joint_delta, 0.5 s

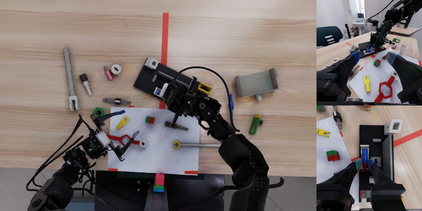R joints 39 17 -67 44 27 30 -13, 337 -6 34, 25 57 -78, 92 -40 1, 15. L joints -3 -37 47 54 -12 -21 -62, 244 106 109, 61 -79 -1, -79 -61 -2, 68. Camera 222 20 1209, 7 0 -100, 4 -100 0

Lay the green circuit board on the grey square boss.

R499497498494496498513515 L500500500500500500500502
